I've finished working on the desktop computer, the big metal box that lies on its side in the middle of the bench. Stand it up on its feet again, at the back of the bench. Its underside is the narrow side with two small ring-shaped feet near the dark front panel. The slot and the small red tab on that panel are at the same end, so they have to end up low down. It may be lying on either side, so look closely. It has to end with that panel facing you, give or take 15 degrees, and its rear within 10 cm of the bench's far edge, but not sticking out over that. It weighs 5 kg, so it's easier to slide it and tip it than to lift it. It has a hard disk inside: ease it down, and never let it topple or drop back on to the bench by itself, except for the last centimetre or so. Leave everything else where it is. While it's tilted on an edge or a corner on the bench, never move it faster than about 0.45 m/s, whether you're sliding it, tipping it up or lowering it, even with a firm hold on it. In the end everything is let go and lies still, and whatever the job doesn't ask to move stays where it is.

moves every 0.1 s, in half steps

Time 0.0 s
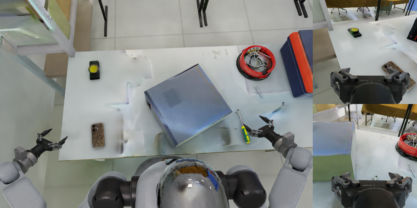C572 R627769316464557574590501543103e611737183 L369771300536559572591496459102e405721181

R494506498502498501460 L531504500503508497460
R485510496505496504460 L560508500505516494460
R482514493505494504460 L572512500505518494460e499484486
R482514493505494504460 L572512500507518495460e494474485
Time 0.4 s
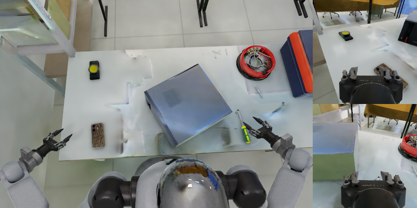C572 R625770315461555574589501546056e609737182 L380772300545555571586494450055e405720180

R484514494505494504460 L577514498504520495460
R484514494505496504460 L574512499505518494460
R484514494506496505466 L574510501505518494467
R481514495506494505479e496494492 L575512500505518494480e487476497
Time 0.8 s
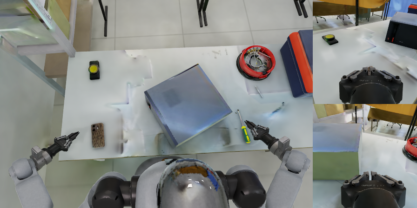C572 R621773314457550575587501549003e607738181 L394774300555551566579493439003e405719179

R483514496505496504494e502492491 L575510500508520494494e480468499
R484516492503494503500 L573514496505520494500
R484514492505494504500 L575514497505518494500
R484516492503496505500 L574508501505518494500
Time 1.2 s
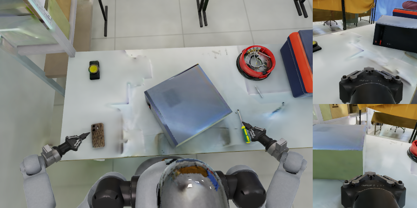C572 R618775313453547575585501553000e607737180 L409777300566545560570493429000e403716180

R482516493503496505500 L574510501505520494500e479480513
R483514496506494505500 L575510500507520495500e472474516
R483512496506494505500e503496497 L573512496504518495500
R483514496505496504500e507492495 L575512497505518494500
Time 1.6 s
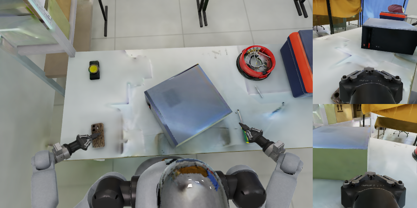C572 R615777312449542575583501556000e606738180 L424779300575540553560493420000e399714183

R484516494503494503500 L574510501508520494500
R484516494505494504500 L572510500505520494500e477492528
R485514496505494504500 L572510497505518494500e473486530
R483514496505496504500 L575510497505520494500
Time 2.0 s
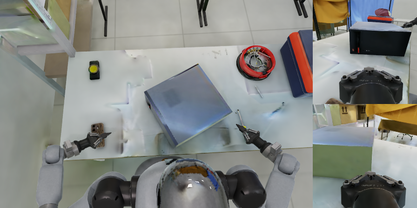C572 R611780311445539574581501559000e606737180 L439781300583535544548495413000e396714188

R483514499505496504500 L575512497505518494500
R481514498506494505500e510494500 L572510500507518495500
R483514499506494505500e516492500 L574510499505520494500e484510539
R485518496503494503500 L572510500505520494500e483508543
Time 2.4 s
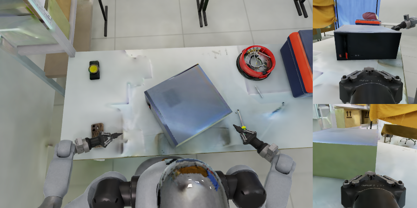C572 R608783310441534573578500562000e607737181 L454783300590529533536496407000e394718195

R484518497503496503500 L570510500507518495500
R483514502505494504500 L572514497507518495500
R482514503505494504500e512500507 L572510500505518494500
R485514506e513496506 L571510499504512495500e504522527
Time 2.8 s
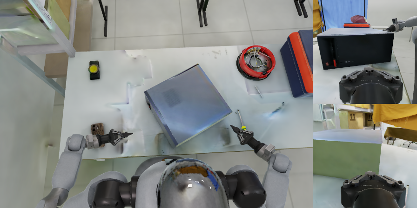C572 R605785311438531572576500565000e608738182 L468785300594525523524499403000e395724201

R485516506 L571512499e505516512
R485516506 L575512494
R488514511 L575508497
R489514514 L575508497
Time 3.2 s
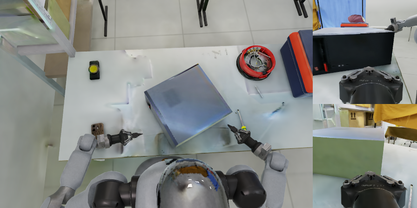C572 R602788312438531572576500565000e608739183 L482788299594525523523500403000e397728202

R489514514 L575506497
R489512514 L575506497
R489510517 L575508497
R490510515 L571508496
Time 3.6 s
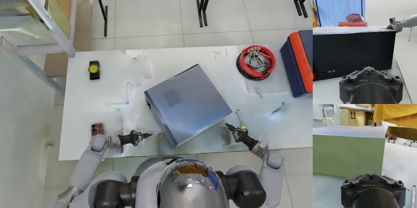C572 R600791315438531572576500565000e608740185 L497790299594525522523500403000e402734202

R494508511 L547504497
R495506509 L535504498e523522498
R495506509 L533508498e524522496
R495506509 L535506498
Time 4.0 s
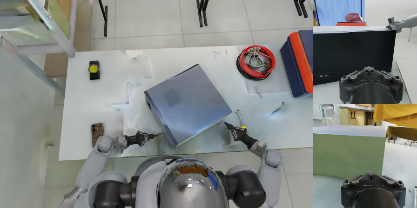C572 R599792317438531572576500565000e608741186 L504792298594524522523500403000e406738202

R496506507 L528504497
R496504507 L523502498
R498502506 L520502498
R499502504 L516502500
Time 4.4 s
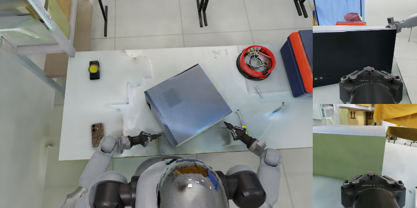C572 R599792318438531572576500565000e608742187 L508793298594524522523500403000e408739202

R497504503 L514502499
R497504503 L514502499
R497502503 L514502499
R499502504 L514502499
